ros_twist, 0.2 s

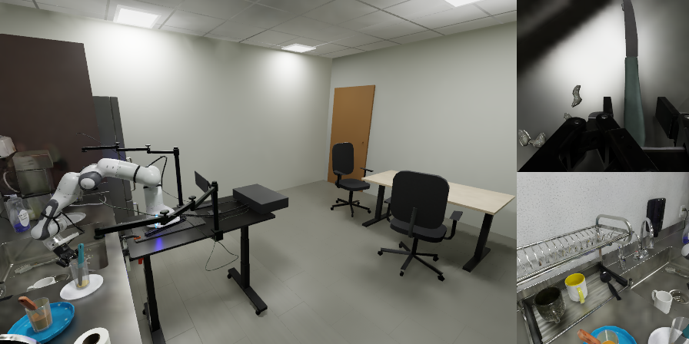R 478 -82 21, -46 47 -75, 71 70 0, 46. Camera 267 1637 984, -54 -80 -26, -83 56 0

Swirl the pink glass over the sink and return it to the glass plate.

twist: {linear: {x: 0.041, y: -0.084, z: 0.188}, angular: {x: -0.11, y: -0.11, z: 0.01}}
gripper: {position: 0.046}
